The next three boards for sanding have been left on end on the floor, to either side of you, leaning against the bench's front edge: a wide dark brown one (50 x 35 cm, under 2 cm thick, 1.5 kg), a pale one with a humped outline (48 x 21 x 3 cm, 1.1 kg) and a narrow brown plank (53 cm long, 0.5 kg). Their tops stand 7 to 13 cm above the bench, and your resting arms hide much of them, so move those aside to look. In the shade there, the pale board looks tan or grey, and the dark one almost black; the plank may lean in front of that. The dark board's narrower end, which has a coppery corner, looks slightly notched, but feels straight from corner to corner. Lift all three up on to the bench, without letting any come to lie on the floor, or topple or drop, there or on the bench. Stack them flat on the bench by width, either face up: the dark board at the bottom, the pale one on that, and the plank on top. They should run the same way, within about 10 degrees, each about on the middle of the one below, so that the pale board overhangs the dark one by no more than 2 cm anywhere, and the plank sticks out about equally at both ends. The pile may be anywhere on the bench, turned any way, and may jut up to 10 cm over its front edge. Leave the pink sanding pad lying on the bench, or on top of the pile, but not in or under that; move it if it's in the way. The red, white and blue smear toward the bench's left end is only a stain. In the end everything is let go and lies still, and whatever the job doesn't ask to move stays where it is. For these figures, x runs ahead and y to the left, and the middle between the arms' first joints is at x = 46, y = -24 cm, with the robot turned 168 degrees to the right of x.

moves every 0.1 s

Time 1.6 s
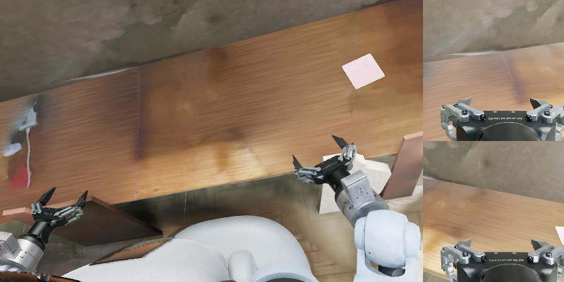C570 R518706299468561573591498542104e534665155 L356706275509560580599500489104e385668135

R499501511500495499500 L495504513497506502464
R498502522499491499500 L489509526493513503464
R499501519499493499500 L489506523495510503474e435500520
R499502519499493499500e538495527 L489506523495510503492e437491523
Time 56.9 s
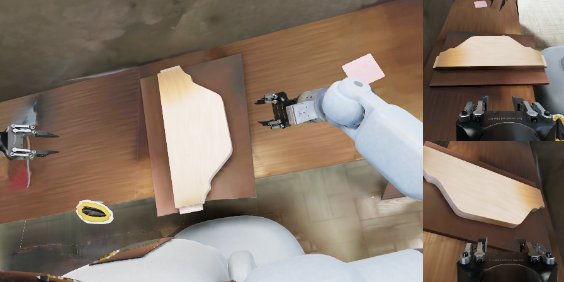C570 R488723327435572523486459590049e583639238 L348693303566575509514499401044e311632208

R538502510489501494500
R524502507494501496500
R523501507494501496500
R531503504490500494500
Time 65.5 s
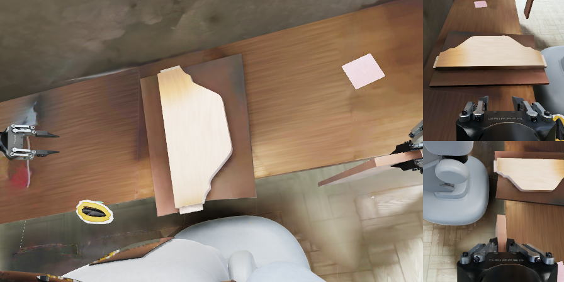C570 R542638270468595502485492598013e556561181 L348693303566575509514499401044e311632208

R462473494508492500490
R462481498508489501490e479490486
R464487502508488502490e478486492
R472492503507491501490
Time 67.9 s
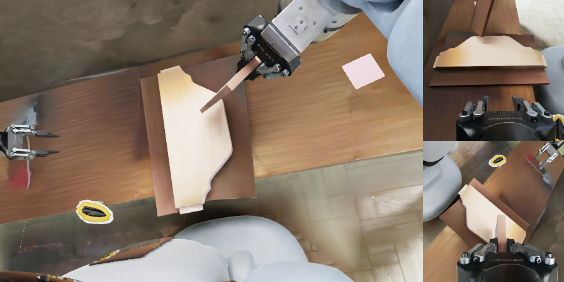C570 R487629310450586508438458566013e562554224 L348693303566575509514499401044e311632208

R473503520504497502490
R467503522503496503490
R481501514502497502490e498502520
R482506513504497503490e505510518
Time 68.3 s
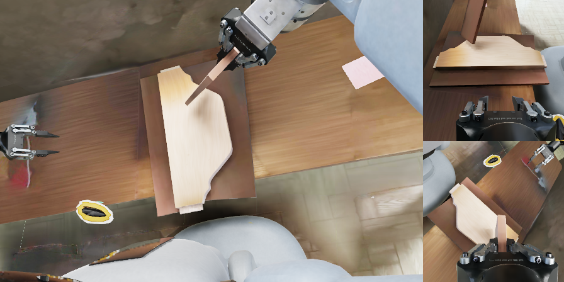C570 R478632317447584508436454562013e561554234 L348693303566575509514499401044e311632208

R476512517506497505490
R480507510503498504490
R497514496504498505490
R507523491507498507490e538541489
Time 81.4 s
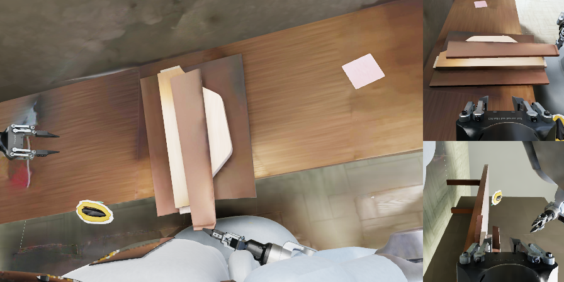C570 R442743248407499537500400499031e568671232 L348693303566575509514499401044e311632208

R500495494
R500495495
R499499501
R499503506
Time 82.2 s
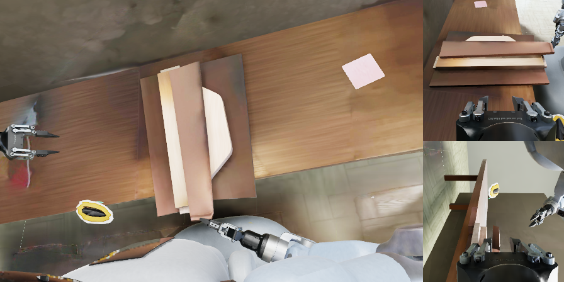C570 R441740255408499539501400500031e569669233 L348693303566575509514499401044e311632208

R499505505
R499506505498501499500
R499506507
R499505505
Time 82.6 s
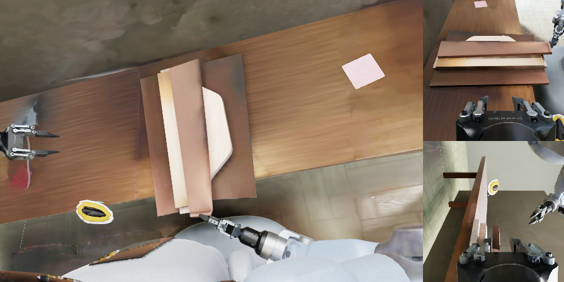C570 R441740258408499540501400500031e568670233 L348693303566575509514499401044e311632208

R500506505499501498500
R499506505
R499505504
R499504505498501499500
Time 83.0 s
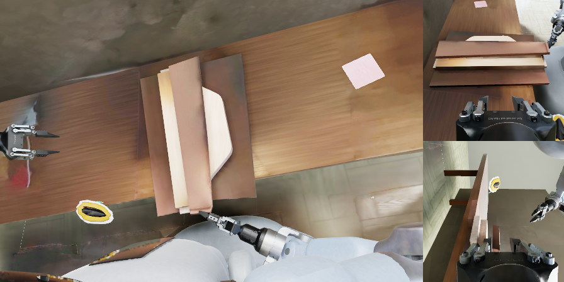C570 R440740260409500541500400500031e568670234 L348693303566575509514499401044e311632208

R499504503
R499504500
R500505498
R500505498
R500505498
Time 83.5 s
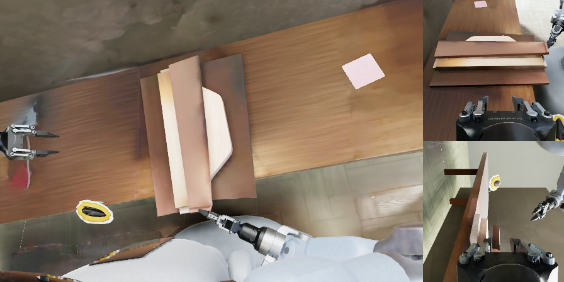C570 R440740261409500542500400500031e568670234 L348693303566575509514499401044e311632208

R500504498
R500503498
R500502498
R500502499
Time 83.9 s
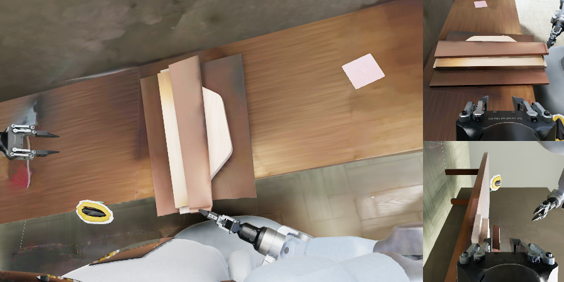C570 R440741261409501542499400501031e568670234 L348693303566575509514499401044e311632208

R500501499
hold
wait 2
R500504499
R500509499
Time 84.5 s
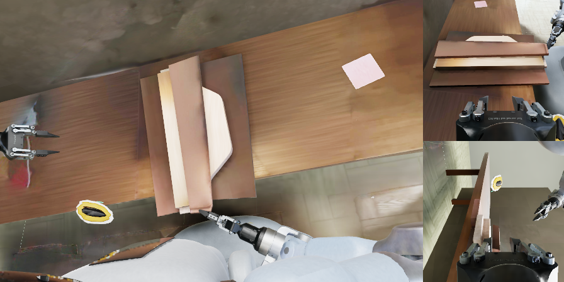C570 R440742261409501542499400501031e568670234 L348693303566575509514499401044e311632208

R501511500
R501512501
R501508501
R501504501
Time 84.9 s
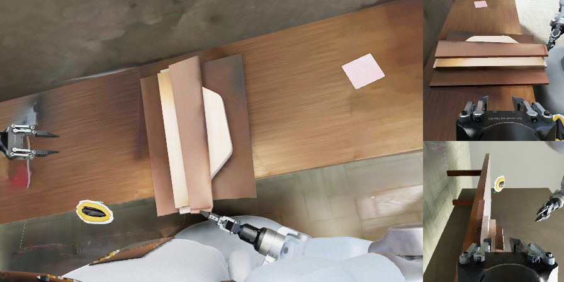C570 R440745260409501541500400502031e566672233 L348693303566575509514499401044e311632208

R513502494
R524501486
R534501485
R535497488499501499500
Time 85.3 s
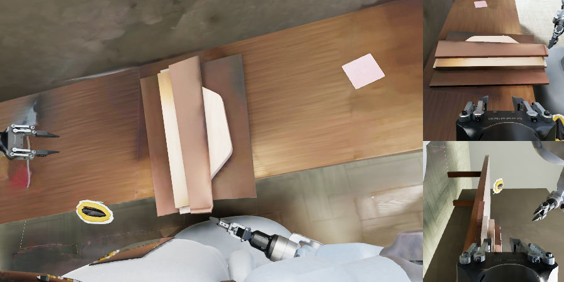C570 R449744255409501542500400502031e570668231 L348693303566575509514499401044e311632208

R534491497498503499500
R532486502497503499500
R530484505497503499500
R533477509497503499500e520464496
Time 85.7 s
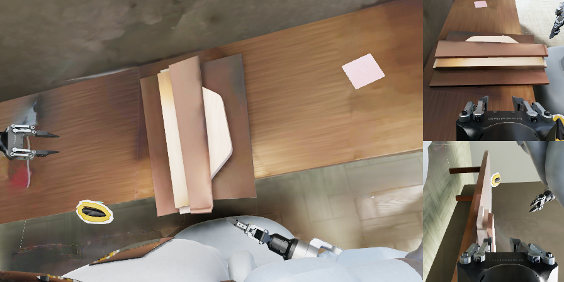C570 R461740255411503545499400506031e576659230 L348693303566575509514499401044e311632208

R537469512497503499500e522455497
R539464516497503499500
R537463516496503500500
R521478510
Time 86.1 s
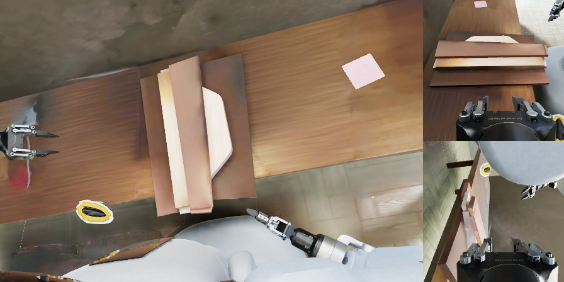C570 R477726259413507548499401512031e584639230 L348693303566575509514499401044e311632208

R505493503
R499499501
hold
hold
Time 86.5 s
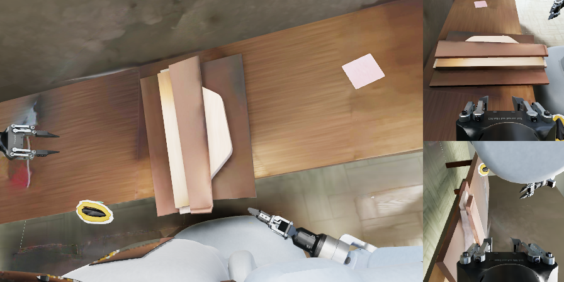C570 R478724260413507548499401512031e585637231 L348693303566575509514499401044e311632208

R501500502
hold
hold
hold
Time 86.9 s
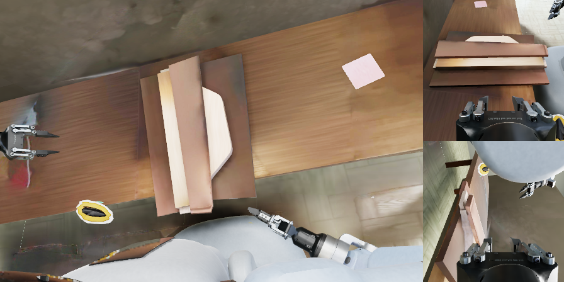C570 R478724260413507549499401512031e585637231 L348693303566575509514499401044e311632208

hold
hold
hold
hold
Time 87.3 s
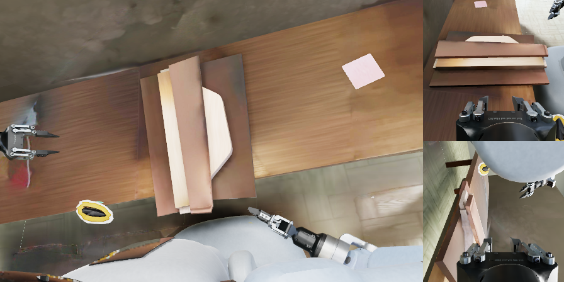C570 R478724260413507549499401512031e585637231 L348693303566575509514499401044e311632208

hold
hold
hold
hold
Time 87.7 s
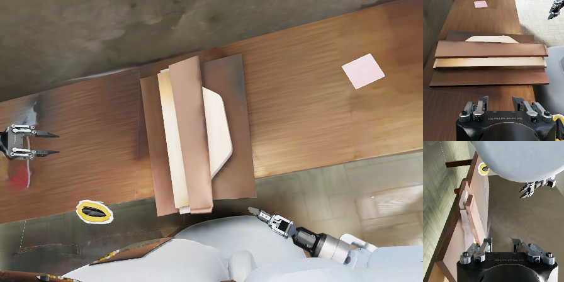C570 R478724260413507549499401512031e585637231 L348693303566575509514499401044e311632208

done
